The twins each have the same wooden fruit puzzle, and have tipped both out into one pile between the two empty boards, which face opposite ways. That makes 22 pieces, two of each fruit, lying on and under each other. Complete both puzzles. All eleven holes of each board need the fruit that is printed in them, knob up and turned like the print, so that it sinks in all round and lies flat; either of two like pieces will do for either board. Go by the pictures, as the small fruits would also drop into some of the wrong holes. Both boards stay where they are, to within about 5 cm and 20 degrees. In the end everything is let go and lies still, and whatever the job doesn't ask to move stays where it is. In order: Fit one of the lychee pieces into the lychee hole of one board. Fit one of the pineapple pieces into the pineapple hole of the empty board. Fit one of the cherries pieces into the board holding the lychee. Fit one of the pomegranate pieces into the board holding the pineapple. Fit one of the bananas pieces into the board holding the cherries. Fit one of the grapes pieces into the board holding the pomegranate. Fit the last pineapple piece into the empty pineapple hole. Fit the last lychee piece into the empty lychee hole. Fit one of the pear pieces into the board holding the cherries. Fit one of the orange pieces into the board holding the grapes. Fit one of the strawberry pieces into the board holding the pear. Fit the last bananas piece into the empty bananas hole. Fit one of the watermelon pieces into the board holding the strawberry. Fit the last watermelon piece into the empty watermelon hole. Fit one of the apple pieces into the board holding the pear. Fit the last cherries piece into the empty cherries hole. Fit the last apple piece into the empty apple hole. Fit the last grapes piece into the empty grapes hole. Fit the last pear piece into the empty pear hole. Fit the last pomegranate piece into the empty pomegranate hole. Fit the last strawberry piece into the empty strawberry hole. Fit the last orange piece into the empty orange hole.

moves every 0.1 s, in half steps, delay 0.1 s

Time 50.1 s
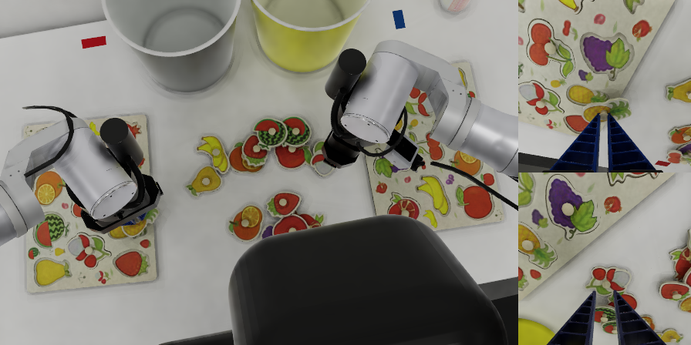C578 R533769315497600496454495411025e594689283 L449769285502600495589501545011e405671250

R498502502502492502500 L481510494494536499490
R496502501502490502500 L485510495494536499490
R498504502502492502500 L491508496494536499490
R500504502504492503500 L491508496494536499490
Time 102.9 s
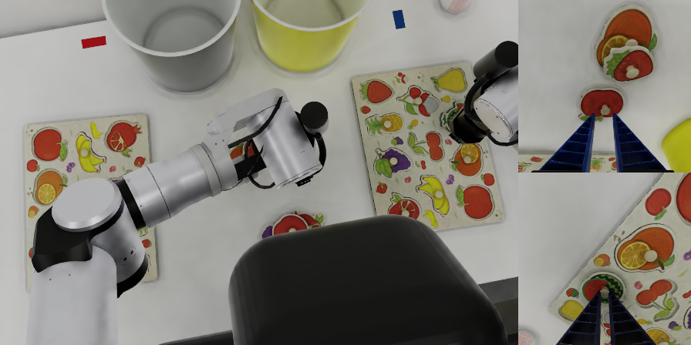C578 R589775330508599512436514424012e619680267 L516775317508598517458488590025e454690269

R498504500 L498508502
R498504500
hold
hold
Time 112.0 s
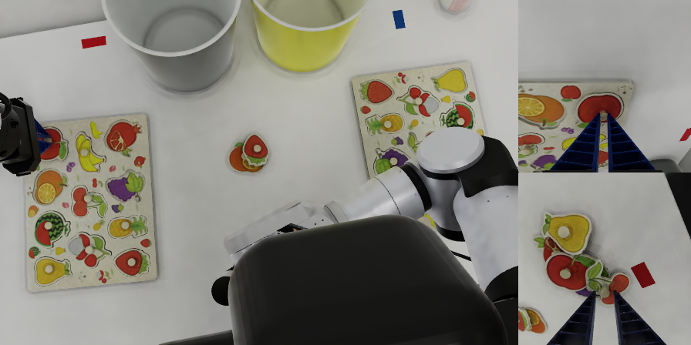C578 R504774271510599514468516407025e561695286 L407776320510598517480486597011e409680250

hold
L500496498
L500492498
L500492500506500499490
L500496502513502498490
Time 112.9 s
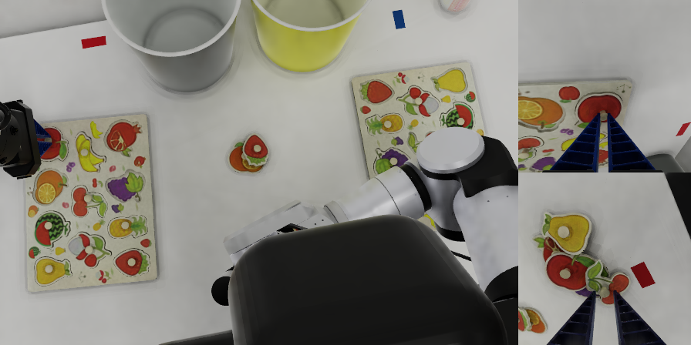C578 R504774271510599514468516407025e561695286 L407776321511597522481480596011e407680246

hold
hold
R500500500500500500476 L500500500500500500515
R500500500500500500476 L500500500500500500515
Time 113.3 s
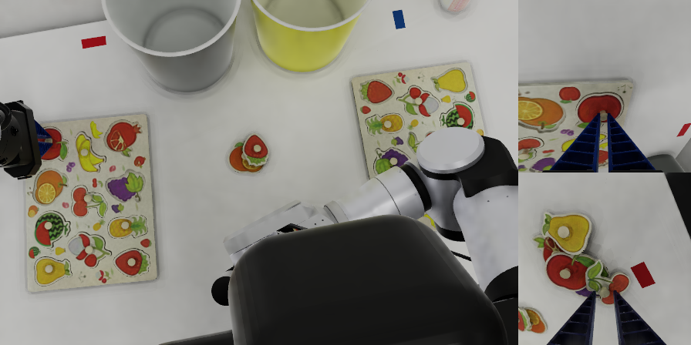C578 R504774271510599514468516407019e561695286 L407776321511597522481480596012e407680246

R500500500500500500487 L500500500500500500511
R500500500500500500490
R500500500500500500490
R500500500500500500490
hold
L499494496
L499488496
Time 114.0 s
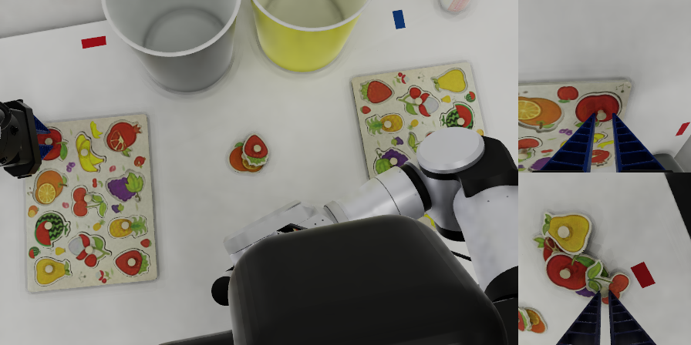C578 R504774271510599514468516407011e561695286 L407776321511597522481480596024e407680246

R500486498 L502478498
R498472498 L506470499
R511460508498488500490 L516472491500500502500
R527458519496474497490 L526476483
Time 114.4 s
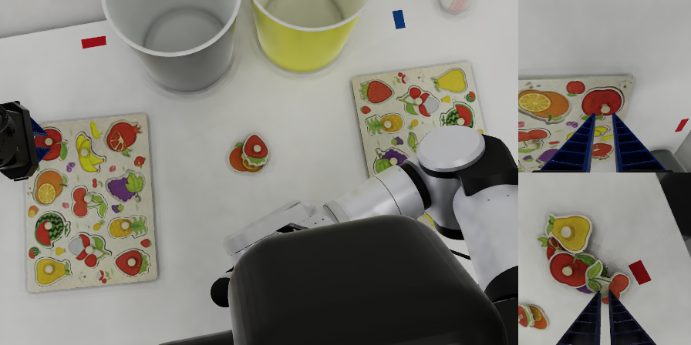C578 R505771271510599513470515406011e562693287 L408772319510597521481481596024e404678244

R541466530497466495490 L537480479498502500500
R547476533497464495490e543442541 L535484476
R550484538497464495490e548440536 L537486479498502502500
R554488539497462495490 L535488478
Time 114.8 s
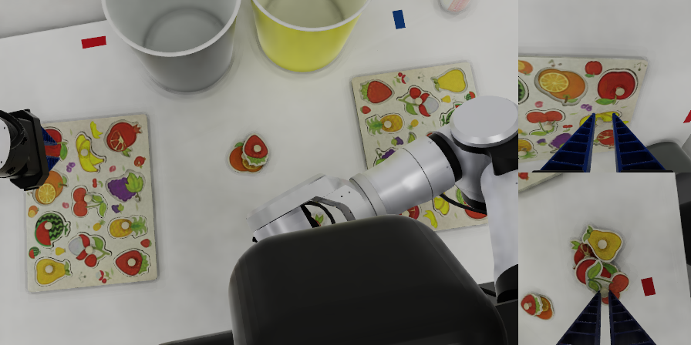C578 R513765276510599512494513401011e569684293 L413769313509598519481483597024e400675240

R554492537497462495490 L537488479498502500500
R554494537497464495490 L535490476
R554496537495464495490 L537490477500502502500
R554498537495464495490 L537490477498502502500
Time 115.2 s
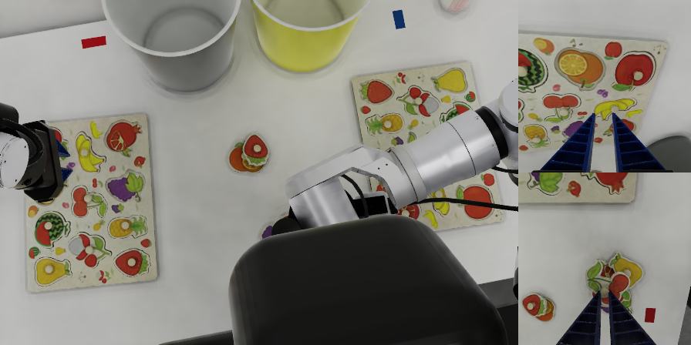C578 R524764284510599512523509403011e580675297 L420768308508598516481485597024e398673237

R554498537497464495490 L539490477
R554498537497464495490 L535490476498500502500
R554500537497462495490e549474489 L535490474
R554502537497464495490e547478487 L537490477
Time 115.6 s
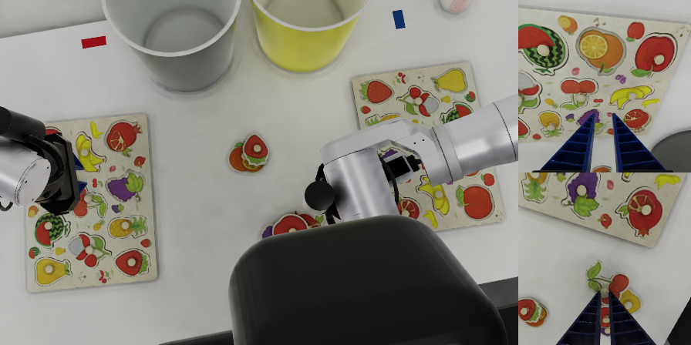C578 R535764291509599511550505414011e590667296 L427766302507599514481488597024e397672235

R554502535495466495490 L535492478498502502500
R554502539495466495490 L535492478e501508496
R555504541497466495490 L533490486498502500500e501508496
R556506539497464495490 L529490485
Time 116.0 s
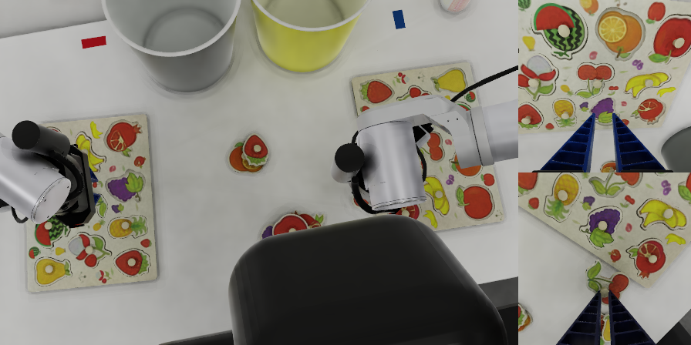C578 R545764298509599510572500431011e598662294 L433766296505599511482490598024e397672234

R556506537497464495490 L524490490500500500500
R556506539497466495490 L522492490
R556508537497466495490 L520492490498500502500
R554508537497466495490e523494486 L518492491
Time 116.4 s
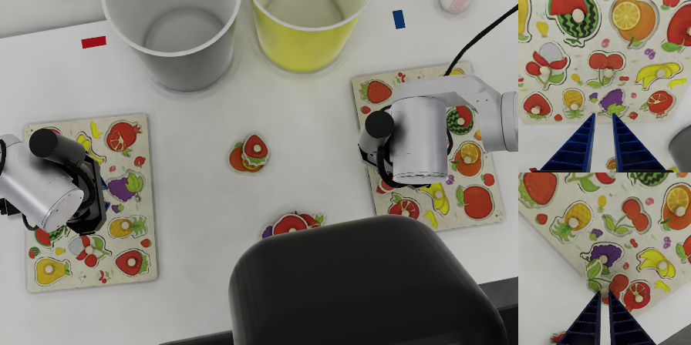C578 R556766305509599510589497455011e604658292 L437765293505599510482491598024e397673234

R550508534495464495490e519498487 L517492497498502500500
R543508531494466497490 L515494497
R536508527496466497490 L515492497498500500500
R535510521497464495490 L513492496
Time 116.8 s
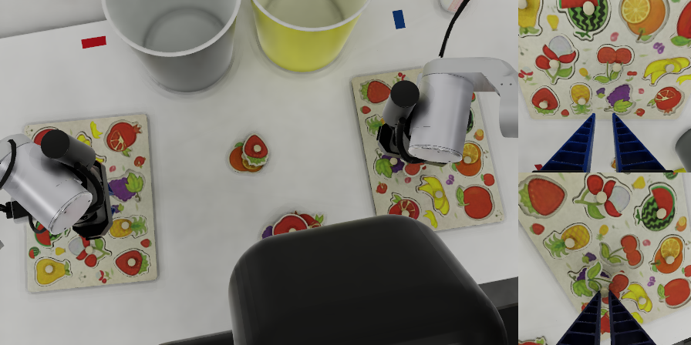C578 R565768312509599509598493482011e607657290 L439764291504600507482494598024e398673235

R527508517497464495490 L515492499500500502500
R523506517497466495490 L513494498
R520506514496464497490 L512494502498502500500
R516508511496464497490 L508494502
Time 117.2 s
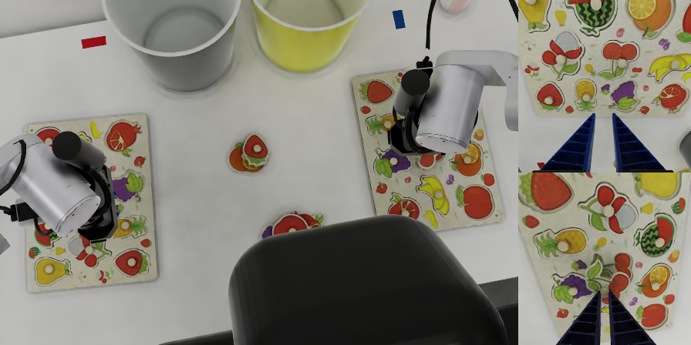C578 R570770315509599509599490510011e607656290 L441763289502600505482495598024e398673236

R513506509495464495490 L508494502498500502500
R509506506494462497490 L508494500
R507506505496464497490e500508498 L512492502498500500500
R509506504496464497490 L508492502
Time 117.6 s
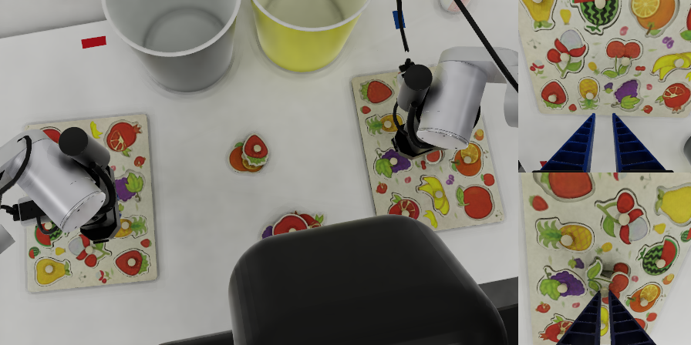C578 R572771317509599508592489538011e606657291 L442763289501600503482498598024e399674237

R506506503496466497490 L507492503498500502500
R505508505496468497490 L508492502
R504510503498482498490 L509492504
R504508503 L506492501498500500500
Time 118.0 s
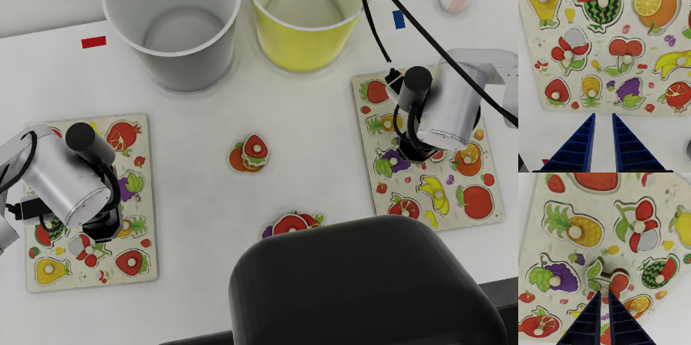C578 R574773318509599508580488559011e606658291 L443762288500600501483499598024e400674239

R502506500 L506492503
L505494507
L503496505
L503496505
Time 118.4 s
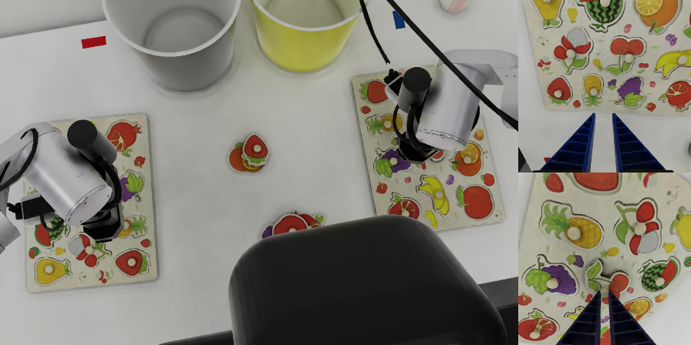C578 R574774318509599508580488559011e605658291 L443761288500600499483501598024e400674240

L503498505
L501498504
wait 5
R502500498
R502500498502504500490
R502502498
R500504498
R502508500
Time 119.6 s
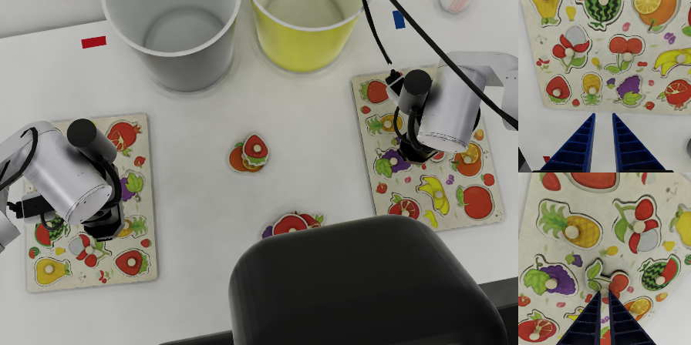C578 R574774318509599508581488558011e606659291 L443761288500600500483500598024e400674240

R500510500
R500506500
hold
hold
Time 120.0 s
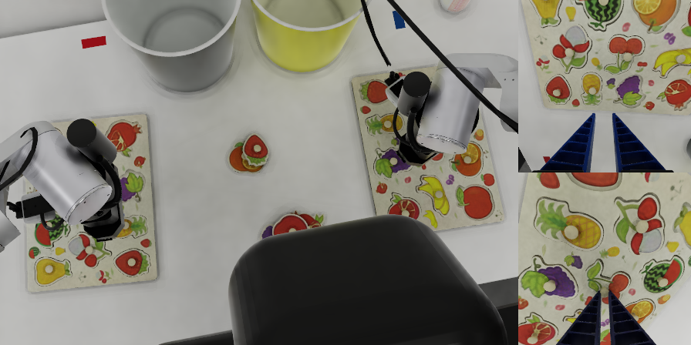C578 R574775317509599508581488558011e605659291 L443761288500600500483500598024e400674240

hold
R500500500500500500515
R500500500500500500515
R500500500500500500512
hold
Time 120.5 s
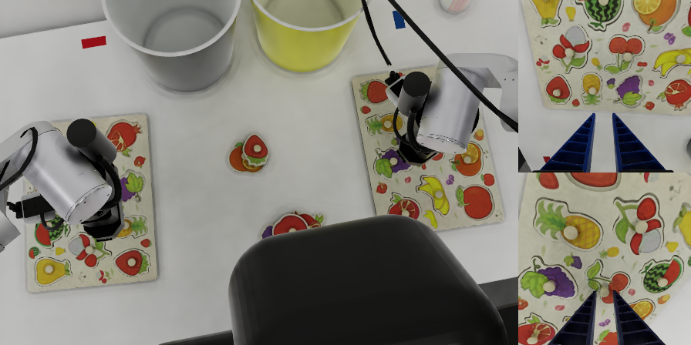C578 R574775318509599508581488558024e605659291 L443761288500600500483500598024e400674240

hold
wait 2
R500488500
R498476498500502500500
R480466488502508500500
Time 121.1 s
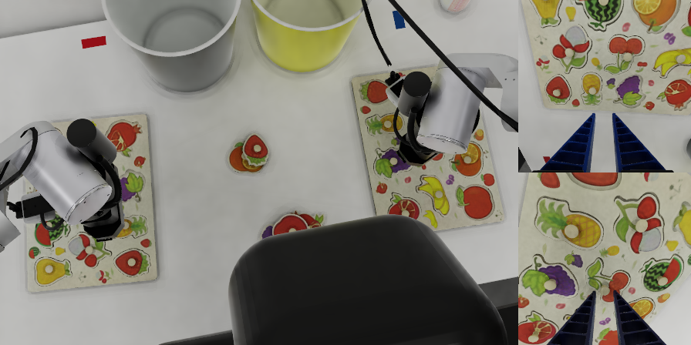C578 R574774317509599508581488558025e605659291 L443761288500600500483500598024e400674240

R459466480502512500500
R446472471502510500500
R441478470502510500500
R439482466502508500500
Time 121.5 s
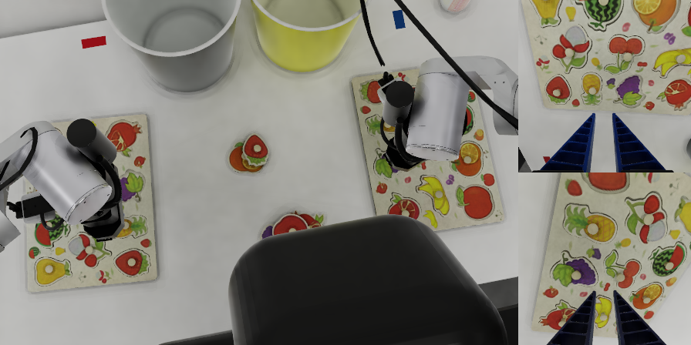C578 R567769312511599508586487550025e604657292 L443761288500600500483500598024e400674240

R439484468502508500500
R439488466502510502500e476522510
R439488468504510503500e474526509
R440490464502510500500
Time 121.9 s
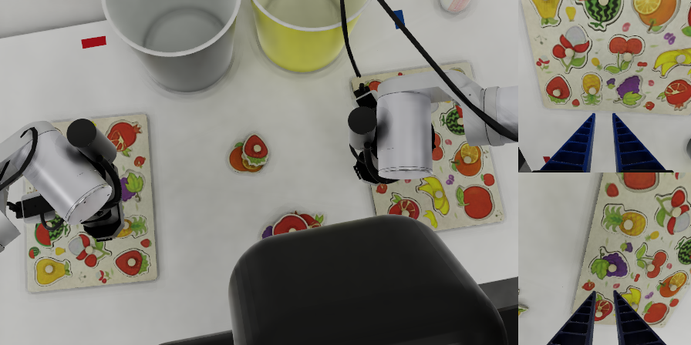C578 R555766305511599509590486542025e598660295 L443761288500600500483500598024e400674240

R438490464502510500500
R439490468502510500500
R441492468502510500500
R439494466502510502500
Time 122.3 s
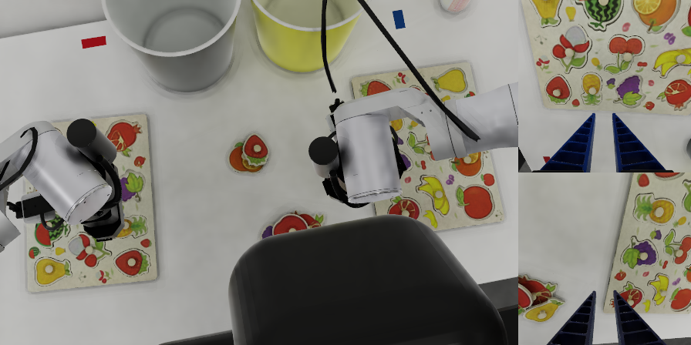C578 R543765298512599509593485534025e590665297 L443761288500600500483500598024e400674240

R439494466502510502500
R441494468502510500500
R441496468504510501500e449534500
R444498471504512501500e452536495
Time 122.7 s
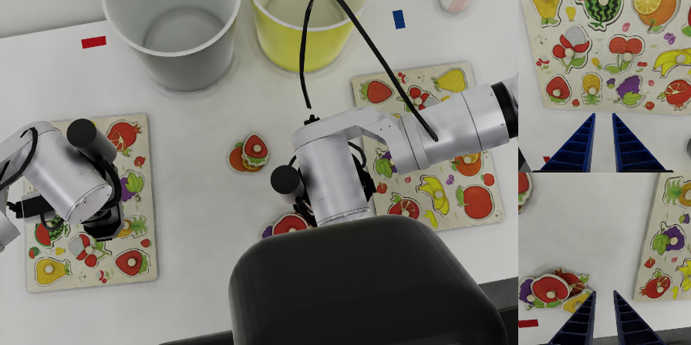C578 R531764290512599510595486526025e579669299 L443761288500600500483500598024e400674240

R449500470502512500500
R457502478502512500500
R465502481502512500500
R472502486502512500500
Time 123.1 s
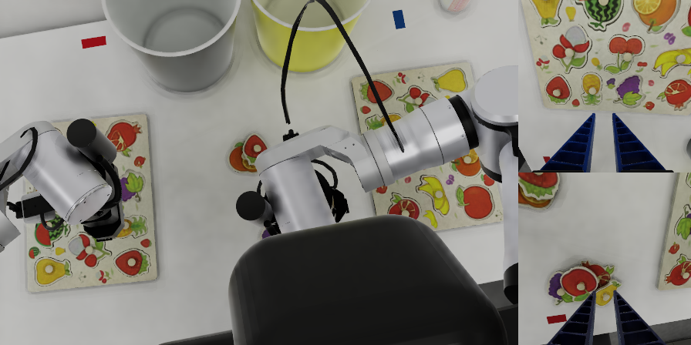C578 R521765284513599510597485517025e570675298 L443761288500600500483500598024e400674240

R476504487502512500500
R481506490504512501500
R483504493502512500500
R487504493502512500500
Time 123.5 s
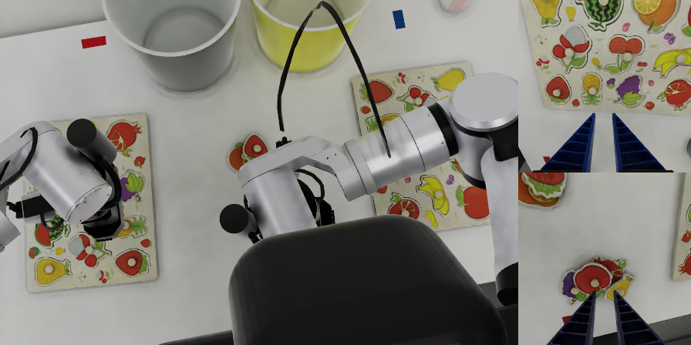C578 R517766282513599510599486508025e565678297 L443761288500600500483500598024e400674240

R489504496502512500500
R491506496502512500500
R492506498504512501500
R494506497502512500500
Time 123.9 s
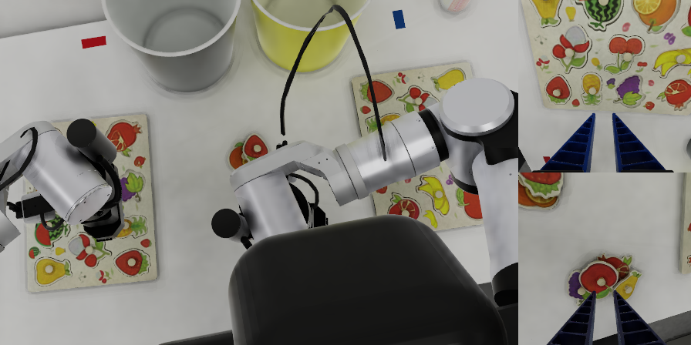C578 R514767281514598511599486499025e563679296 L443761288500600500483500598024e400674240

R496508497502512498500
R498508500502508498500e490498500
R498508500502504500500e493496503
R500506502
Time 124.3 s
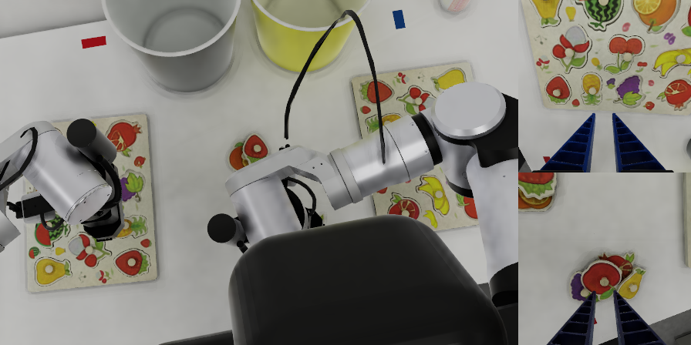C578 R514769280515598511599486492025e562680295 L443761288500600500483500598024e400674240

hold
hold
hold
R500504502
R502510502
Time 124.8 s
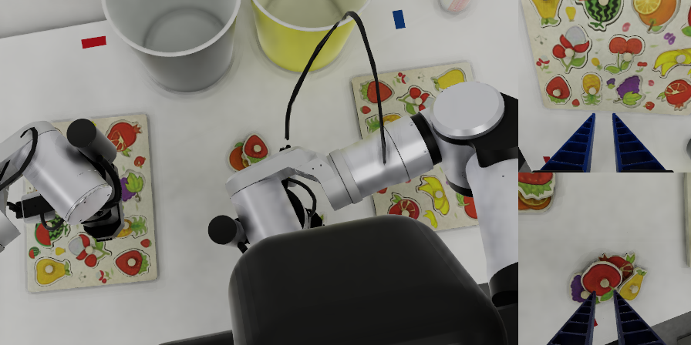C578 R514769280515598512599486492025e561680296 L443761288500600500483500598024e400674240

R504512501
R504512499
R502510498
R502512500
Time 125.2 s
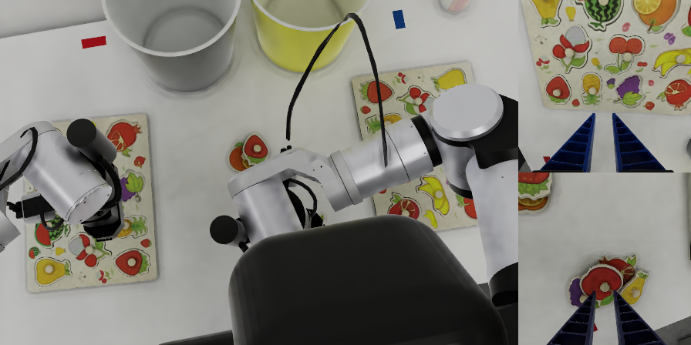C578 R514771280515598512599486491025e562681295 L443761288500600500483500598024e400674240

R502512500
R504514501
R502508500
hold
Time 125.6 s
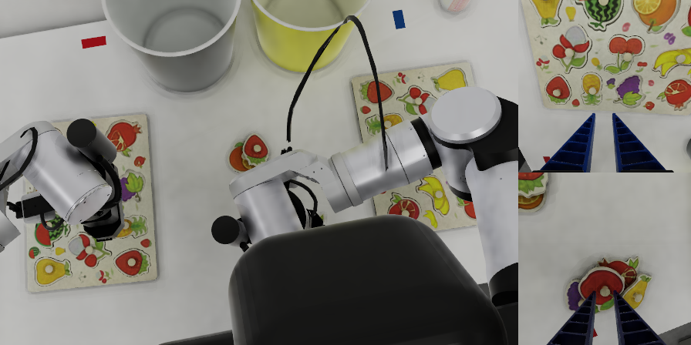C578 R514774280515598512599486491025e562682295 L443761288500600500483500598024e400674240

hold
hold
hold
R500500500500502500476 L500490500
R500500500500502500476 L500480500
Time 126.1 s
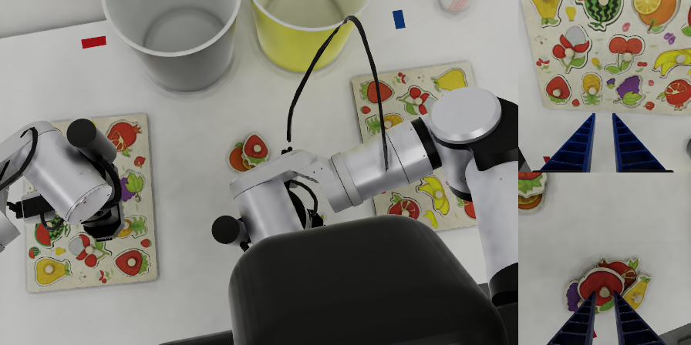C578 R514774280515598512599486491019e562682295 L443761288500600500483500598024e400674240

R500500500500500500488 L516476499500500502500
R500500500500500500490 L534476494
R507490503500500500490 L550486493498502502500
R515482509500500500490 L555496490
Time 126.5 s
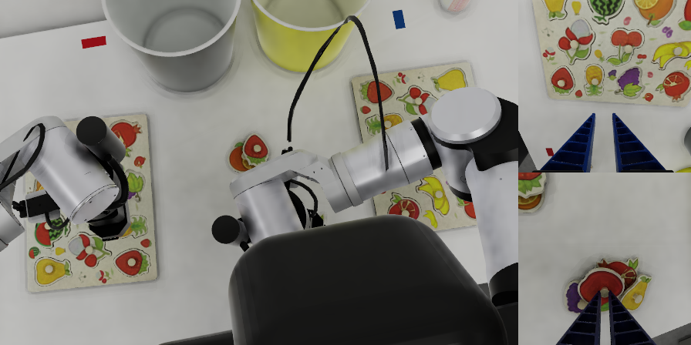C578 R515774280515598511599486491012e563682295 L447756288499600499482501598024e401673242

R530470512502512502490 L559500491498500502500
R541462508503524505490 L557502491
R554468506503532507490 L559504491500502502500
R562480506502534509490 L557508489497502504500
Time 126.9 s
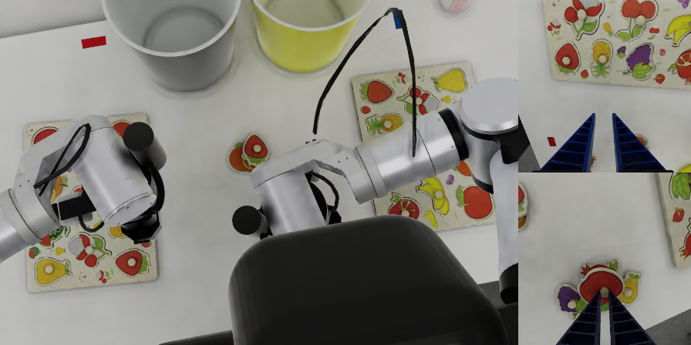C578 R522768282514598511597488479012e571679296 L459756286498600498481502598024e407677248

R566488508503536507490 L557508489
R566490507501536506490 L554508492498500502500
R564492508503534507490 L555510490497500504500
R566494508503536507490e588492466 L555510490
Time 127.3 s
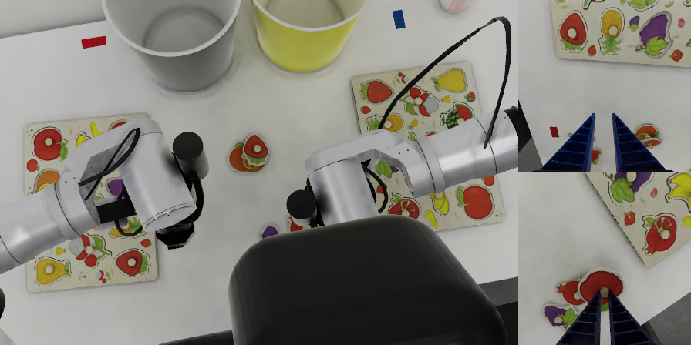C578 R535766284512599509588493454012e589676294 L470758284496600496481503598024e414682254

R566496507501536506490e585490461 L555510490498500502500
R568498507501538506490 L552512492e544504535
R566498508501536506490 L554514492497500504500e546498535
R566500508501536506490 L552514492
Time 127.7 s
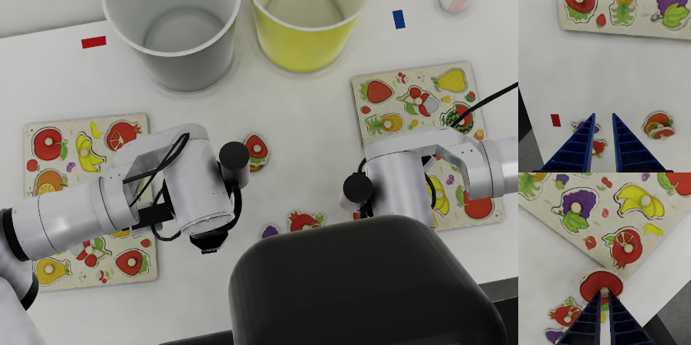C578 R549765286510599507573498432012e605672286 L482760283495600495481504598024e423685260

R565500510501536504490 L553514490497500504500
R568500509501536504490 L551514489
R568502509501538504490 L553516490
R570504509501538504490 L549518491497500504500e550498524
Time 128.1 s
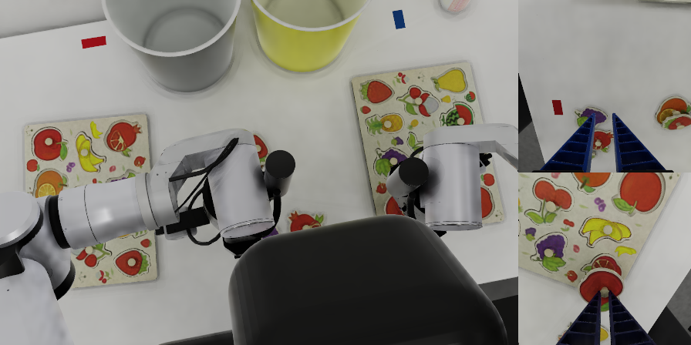C578 R563765288508600506552501415012e618664278 L493763281493600493481505598024e434687265

R567504511501536504490e542468453 L542518492e548492524
R571506512501538504490e535468454 L538516495499500504500
R567508511501538504490 L532516492
R565508510500538502490 L529516495497500504500
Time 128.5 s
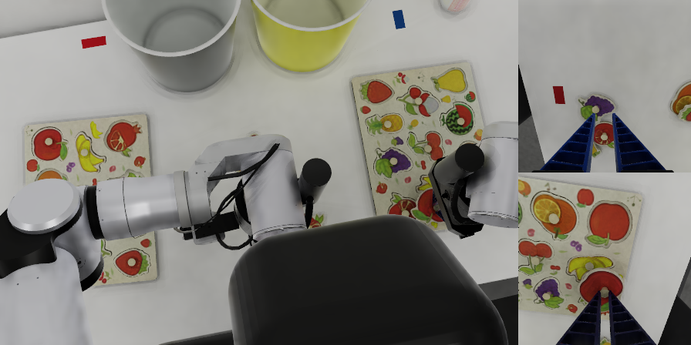C578 R576767290505600504527503404012e626657269 L502766279491599492481507598024e443687268

R553508508500538502490 L521516496
R547508509500536502490 L519514496497500504500e526490511
R540508506499536504490 L515512495e522488512
R533508508500538502490 L513510498
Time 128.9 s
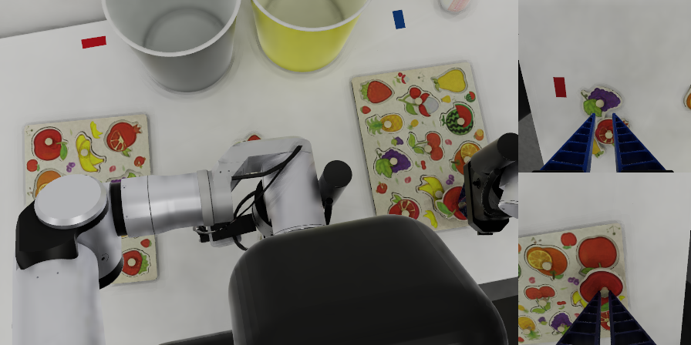C578 R586769291504600502500502400012e629652265 L507769278489599490480508598024e449688269

R527508505500538502490 L509512496497498504500
R521508506500536502490 L509512496
R520506504500536502490 L505510497
R513506505499536504490 L505510497497500504500e513492507
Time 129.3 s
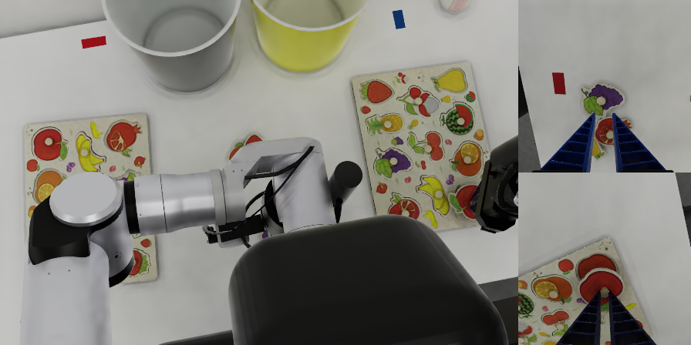C578 R591770292502600501473501404012e630651263 L509771277488599489479509597024e453688270

R514506503500538502490 L505510497e517490507
R514506503500538502490 L502508500
R510506502498532502490 L500508498497500504500
R509506504498532502490 L503510496
